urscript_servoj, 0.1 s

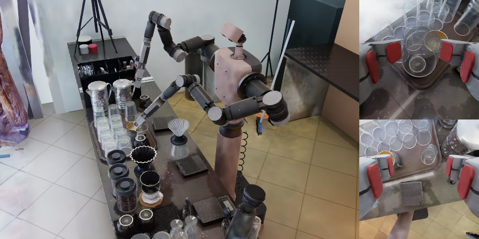R joints -4 107 -107 68 15 -137 -132, 499 -332 301, 29 -1 -96, -28 -96 -7, 106. L joints -151 -114 151 -66 -28 76 -29, 567 -68 191, 45 -46 -77, -71 -70 0, 51. Camera 883 1471 1266, -29 -77 -56, -94 35 0
servoj([-0.0679, 1.8711, -1.8750, 1.1819, 0.2555, -2.3915, -2.3093]) # right
rq_move(0) # right
servoj([-2.6416, -1.9947, 2.6326, -1.1448, -0.4830, 1.3236, -0.5139]) # left
rq_move(132) # left

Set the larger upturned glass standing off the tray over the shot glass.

servoj([-0.0808, 1.8737, -1.8756, 1.2033, 0.2514, -2.4013, -2.3106]) # right
rq_move(250) # left
